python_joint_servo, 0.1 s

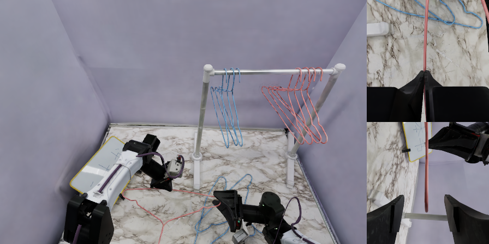R joints 23 71 17 43 -59 -95, 240 -61 175, 12 99 -10, 10 8 99, 63. L joints -16 101 88 -74 48 77, 284 116 172, -18 -72 -67, -98 13 12, 3. Camera -47 62 896, 69 1 -72, 3 -100 1
right.servo_j([0.403, 1.245, 0.305, 0.750, -1.036, -1.652])
right.gripper.move(0.063)
left.servo_j([-0.283, 1.755, 1.543, -1.300, 0.843, 1.337])
left.gripper.move(0.003)

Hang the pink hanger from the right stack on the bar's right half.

right.servo_j([0.424, 1.284, 0.339, 0.747, -1.051, -1.650])
left.gripper.move(0.000)
